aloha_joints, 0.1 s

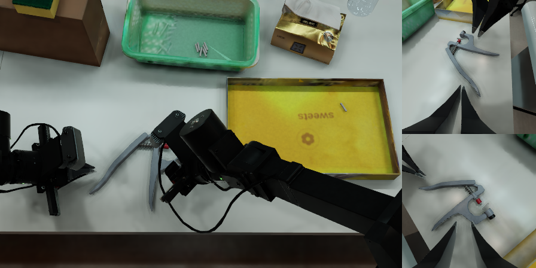R joints 47 105 61 -14 -8 3, 277 35 42, 26 50 -83, 75 -65 -16, 25. L joints 6 90 40 -28 49 79, 274 199 35, 19 -74 -64, -97 -23 -1, 0. Camera 3 3 850, 39 -2 -92, 0 -100 2
[0.105, 1.578, 0.698, -0.484, 0.863, 1.375, 0.00, 0.816, 1.833, 1.057, -0.242, -0.132, 0.053, 0.29]

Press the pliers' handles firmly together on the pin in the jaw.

[0.105, 1.578, 0.698, -0.484, 0.863, 1.375, 0.00, 0.786, 1.788, 0.843, 0.114, -0.342, -0.253, 0.36]
